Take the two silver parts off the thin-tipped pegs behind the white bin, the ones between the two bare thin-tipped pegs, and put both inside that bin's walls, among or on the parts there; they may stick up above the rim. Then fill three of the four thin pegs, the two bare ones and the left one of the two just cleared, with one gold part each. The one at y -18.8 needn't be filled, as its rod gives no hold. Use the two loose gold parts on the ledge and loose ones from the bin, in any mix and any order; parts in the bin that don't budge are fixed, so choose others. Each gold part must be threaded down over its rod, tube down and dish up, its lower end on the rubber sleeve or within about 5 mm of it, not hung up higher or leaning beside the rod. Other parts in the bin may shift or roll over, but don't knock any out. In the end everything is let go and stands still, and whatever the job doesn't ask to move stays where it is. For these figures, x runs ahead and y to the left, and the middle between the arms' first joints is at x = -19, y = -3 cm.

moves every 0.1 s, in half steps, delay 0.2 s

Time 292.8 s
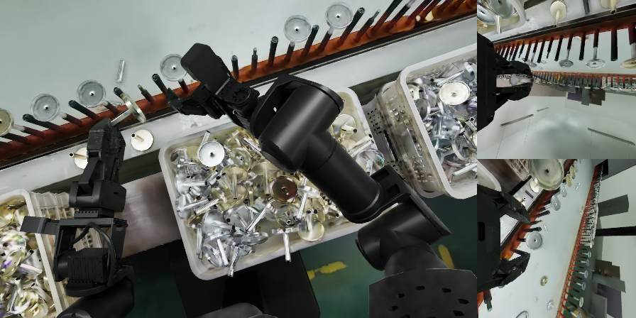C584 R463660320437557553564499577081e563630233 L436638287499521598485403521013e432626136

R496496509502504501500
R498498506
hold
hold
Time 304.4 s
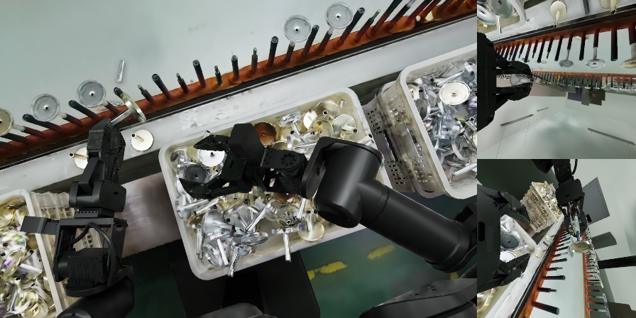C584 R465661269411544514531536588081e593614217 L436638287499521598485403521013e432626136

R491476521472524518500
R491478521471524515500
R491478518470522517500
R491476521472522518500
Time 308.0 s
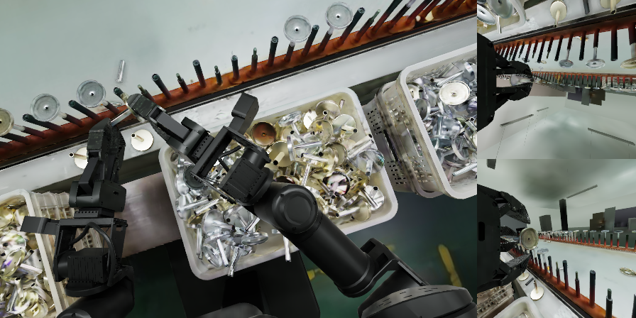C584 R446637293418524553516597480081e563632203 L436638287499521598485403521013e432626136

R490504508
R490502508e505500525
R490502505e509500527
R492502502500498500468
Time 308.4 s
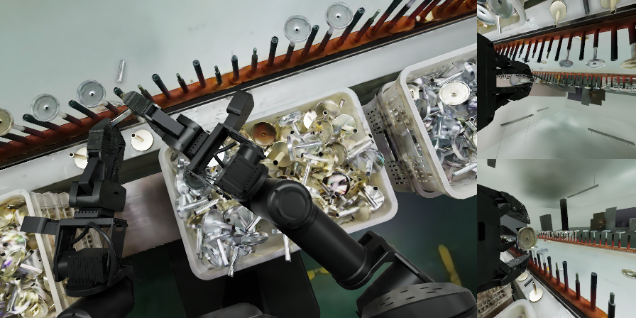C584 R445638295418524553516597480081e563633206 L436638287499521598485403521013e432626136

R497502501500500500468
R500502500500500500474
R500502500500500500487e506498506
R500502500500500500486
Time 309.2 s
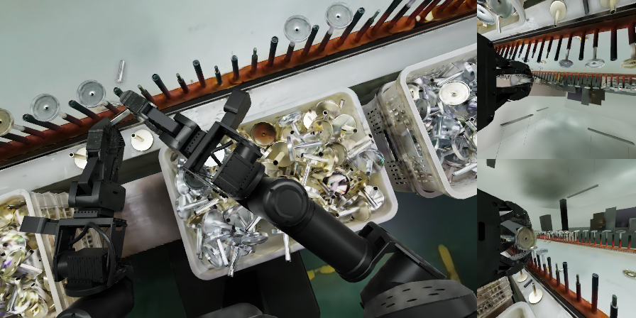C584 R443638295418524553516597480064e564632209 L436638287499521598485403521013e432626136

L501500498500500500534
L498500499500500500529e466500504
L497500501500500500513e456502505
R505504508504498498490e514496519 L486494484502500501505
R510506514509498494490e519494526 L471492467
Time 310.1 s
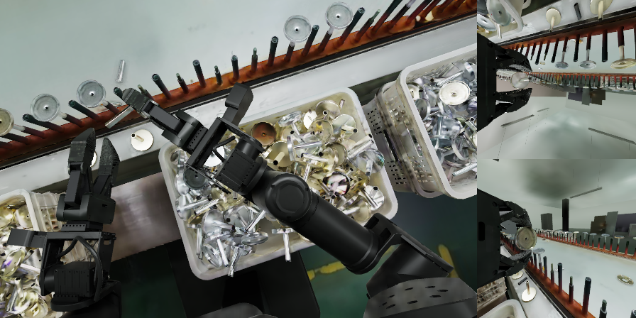C584 R445639298419524553522597489064e567631214 L430639280500522598488403521046e420621131

R490514512527494480490 L454538487492510535500
R488514511525494480490 L454544490491512537500
R490514512526494481490 L456542491490512534500
R490514512526494481490 L453540491492512535500
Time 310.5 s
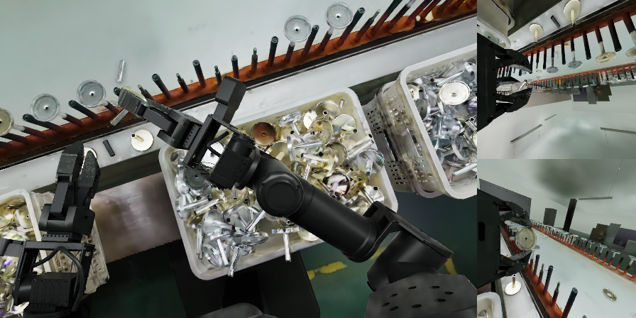C584 R443642301421526555536593509064e567631219 L422645275503527596510404527046e408614128

R490516512525494480490 L454542490491512537500
R490514512527494480490 L454542490491512537500
R490514512527494480490 L456542491490512534500
R490514512525494480490 L453542491490512534500
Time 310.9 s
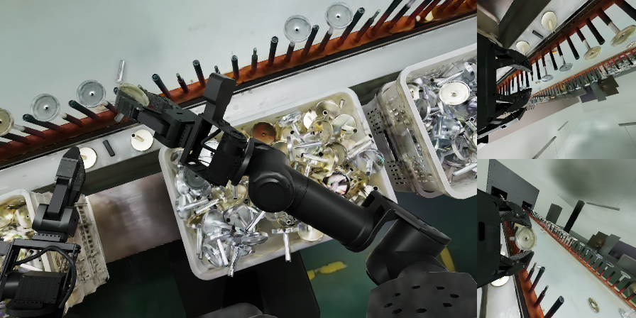C584 R441644304422526558549581530064e566631225 L412654273504535594540413531046e396609129

R490512515525494480490 L453540491491512537500
R492512516526494481490 L453540491491512537500
R494512517527494480490 L456540491490512534500
R494512517526494479490 L455540492492510535500
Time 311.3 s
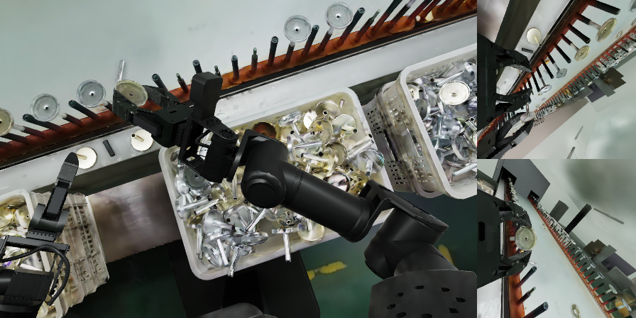C584 R439646306423525559557569545064e566630229 L405662271503541591560426531046e390605131

R493508519526496481490 L455538492492512535500e482492512
R494508520526496481490e492498516 L458540492490512534500
R494510517525494480490 L454536494492512535500
R493508519525494480490 L456538495492512535500
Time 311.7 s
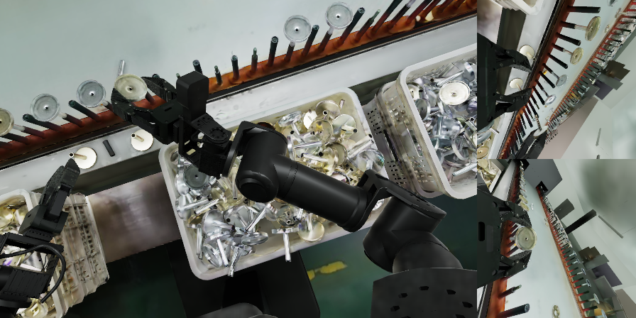C584 R438648310425525561564550558064e565629234 L397670269500548588579446529046e385602134

R491508518527494480490 L463544495490512534500
R494508517527494480490 L468544498491512532500
R495508516524494482490 L479542503492510531500
R495508516520496484490 L487538506494508527500
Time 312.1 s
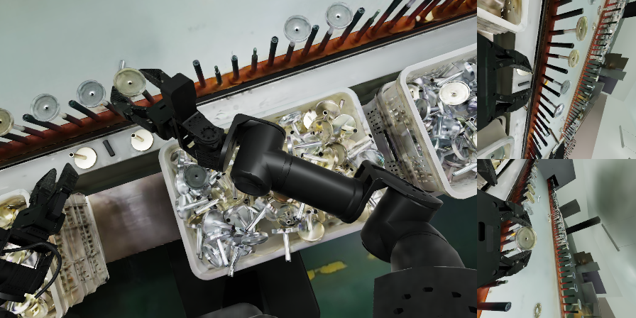C584 R436649313426523563567528568064e563628238 L389678268495553585592470524046e381601138

R497508512516496486490 L495532508496508521500
R498504506509498494490 L497518505498504511500
R500504507508498495490 L498512506497502508500
R498506506509498494490 L497514505498504511500
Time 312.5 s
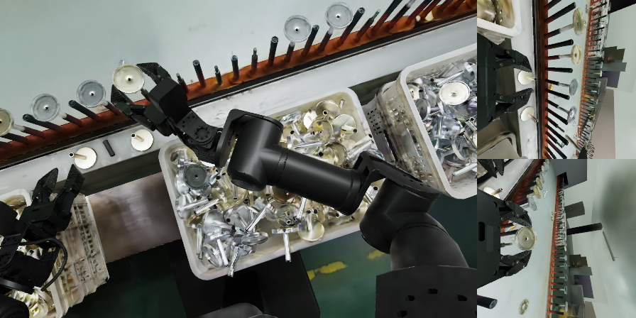C584 R435650316426522564567513573064e562627242 L387685269491556583597487519046e380604141

R498504506507498493490 L498514506499504509500
R498504506506500494490 L498514503498502506500
R500504507506500494490 L500512504498502506500
R500506504505500496490 L498510503500502507500
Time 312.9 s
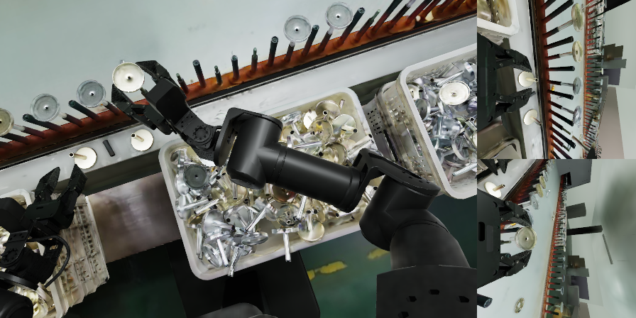C584 R435650317427522564567505574064e562626243 L386689269490557582599495516046e381606143

R498502503505498496490 L500510504500502507500
R498504503505498496490 L500510504498502506500
L500506504
R502504501 L498500503
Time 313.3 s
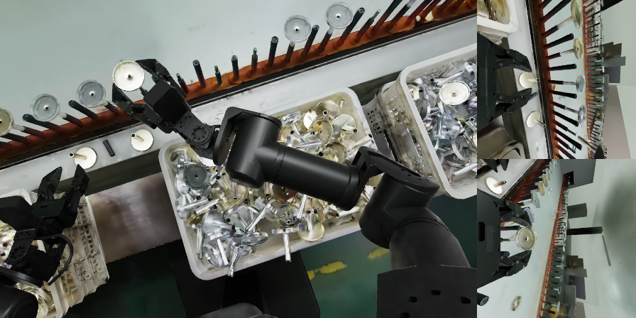C584 R435651317427521565566502575064e562626244 L386691269489557581599499514046e381607144

hold
hold
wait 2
R502506501 L498502506500498500482
R502510501501500498490 L497504508500498500482
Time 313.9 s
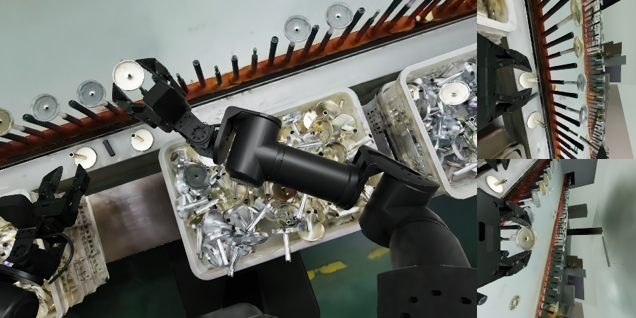C584 R435651317427521565566500575064e562626244 L386691270489557581599500514046e381607144

R502514501 L499506509500500500486
R501514498 L499506509500500500494
R501512498 L499504509
R499512497 L500504507
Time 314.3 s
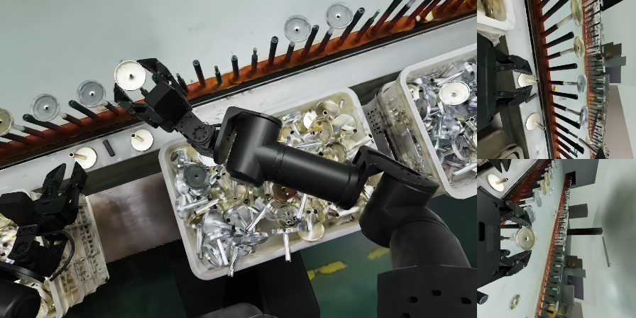C584 R435653318427521565566499575064e562626244 L386692271488557581599500515029e382609145

R496512500497500498490 L501504506
R493514500493500493490 L501504506
R492514505492500490490 L501504506
R494504506494500494490 L501504506
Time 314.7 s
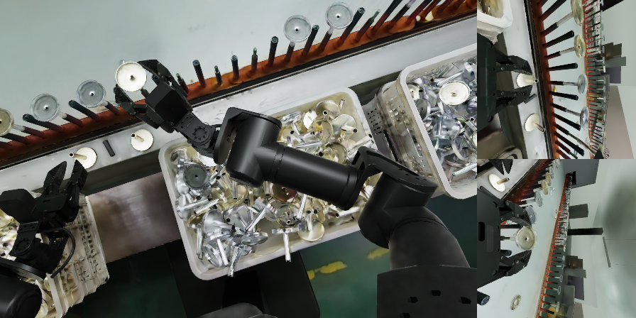C584 R435654318427523564566499575064e561626244 L385693272487557581599500515028e382610146

R495504504496502495490 L501504506
R494504506496502495490 L501504506
R494506506494500494490 L501504506
R497504505495500497490 L502504504
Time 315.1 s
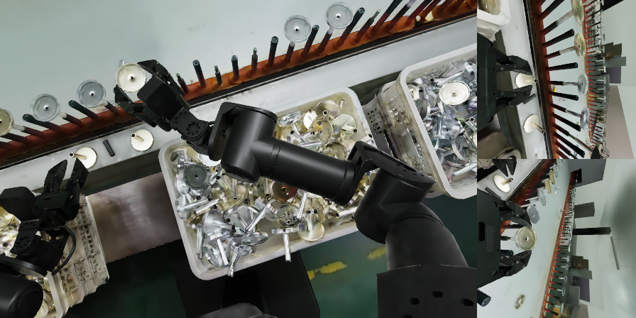C584 R434657319429530563566499575064e559626246 L385693274487557581599500515028e383611147

R498504503 L501504506
R499506502 L500504507
R499510502 L499506509
R499512502 L499506509
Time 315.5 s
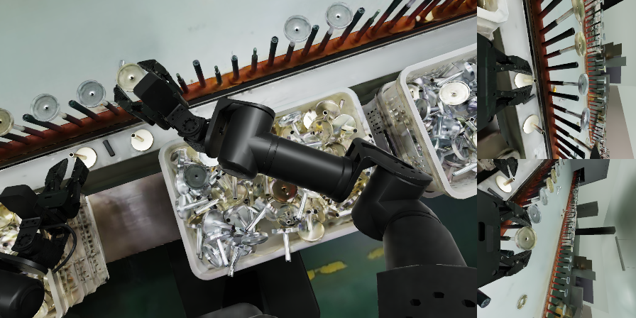C584 R434658319429533562566499575064e558625247 L385694274487557581599500515028e383612148

R499514502 L500506507
R500514500 L500504507
R500514500 L502506508
R500514500 L502506508
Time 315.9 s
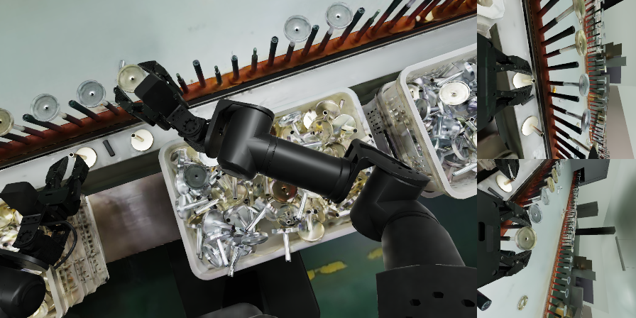C584 R433660319429532562566500575064e558626247 L385695276487557581599500515028e384613149

R500514500 L502506508
R500514500 L499506509
R500514500 L499506509
R501512498 L500504507
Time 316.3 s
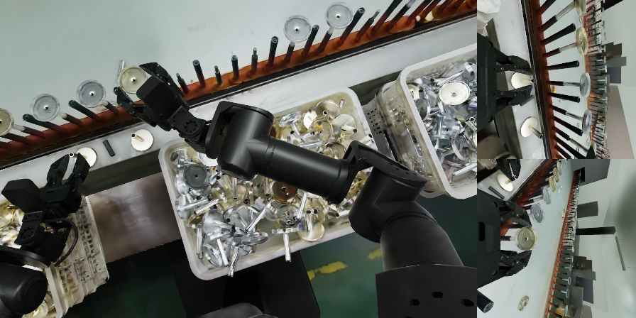C584 R433662319429532563566499575064e557626246 L385696278487557581599500515028e384614150

R501508498 L502502504
R502506501
R502504501
hold
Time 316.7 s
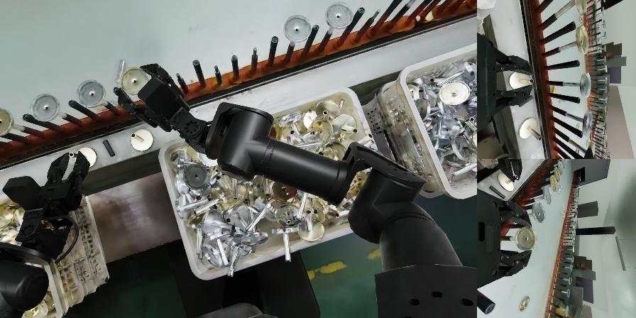C584 R433664319429532563566500575064e557626246 L385697279487557581599500515028e385615151

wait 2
R500502500500500500518 L500500500500500500472
R500502500500500500518 L500500500500500500472
R500500500500500500515 L500500500500500500480
R498500499500500500507 L500500500500500500488
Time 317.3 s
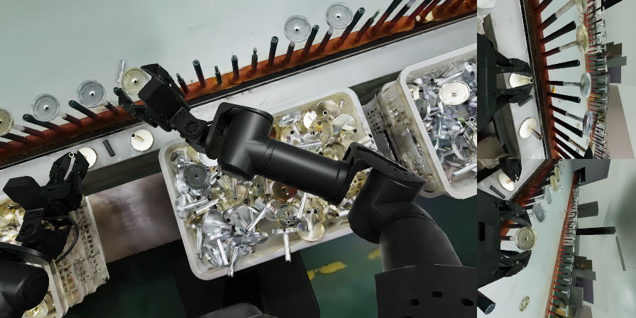C584 R433664319429532563566499575070e557626246 L385697279488557581599500515017e385615151

R510482488 L499500502500500500488
R521466478 L499500502500500500488
R530456472491502506500 L500492500
R532456468486504510500 L502482501
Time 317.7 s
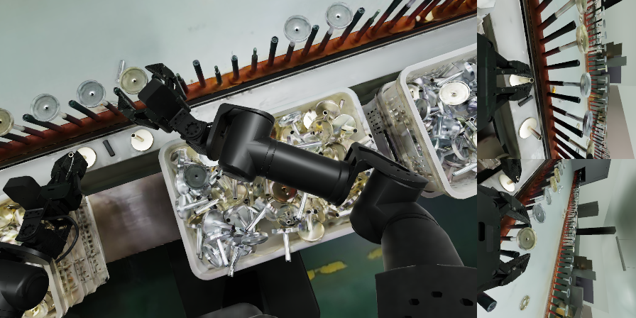C584 R435660317429532563566499575081e560626245 L385697279488557581599500515013e385615151

R526466471483506515500 L506466502503498495490
R518478476478506519500 L512456503505496489490
R516486479475508520500 L524452504507492478490
R515484481475508520500 L532452506508488472490
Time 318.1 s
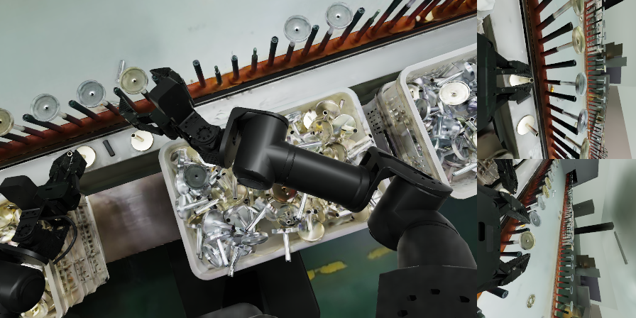C584 R439654312428533561568513572081e566625242 L386693279489557581599497516013e384614150

R514486478475508520500 L536454507509486468490
R516486479475508520500 L541454507510486466490
R514488478475508520500 L538452508512486467490
R515486481475508520500 L539452506510488466490
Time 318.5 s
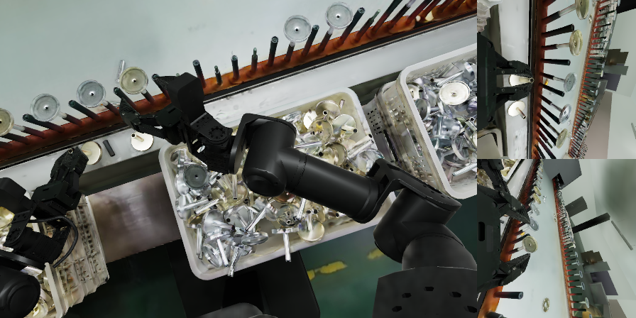C584 R442651308426533559568535564081e569626237 L393685280494555584594476523013e385613147

R513486480475508520500 L537454505510488466490
R513484480475508520500 L536452507512486467490
R512486477474508521500 L540454504510486466490
R511484479474508521500e504508457 L542454505510486466490
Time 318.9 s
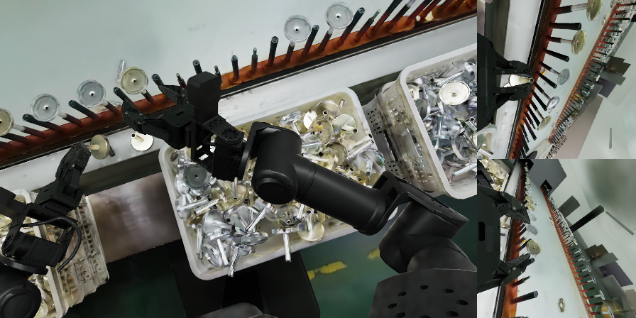C584 R445648305425533558564555553081e571627231 L401676281499550587583452529013e390615143

R512486477474506521500 L538452508510486466490e544518483
R511484479476506523500 L539454506510486466490
R511486479475508520500 L537454505510486466490
R510484478475508520500 L537456505508486465490
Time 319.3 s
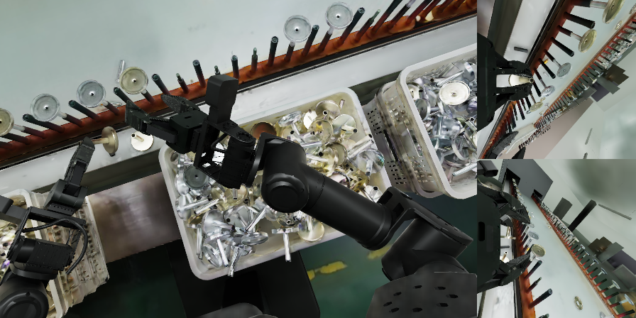C584 R448645300423531555556575536081e573628223 L411666283502542591563429532013e399619140

R511482479474508521500 L537454505510486466490
R512484477474508521500 L539454506510486466490
R511484479477508521500 L543456504508488465490
R510484478477508521500 L542454505508488465490
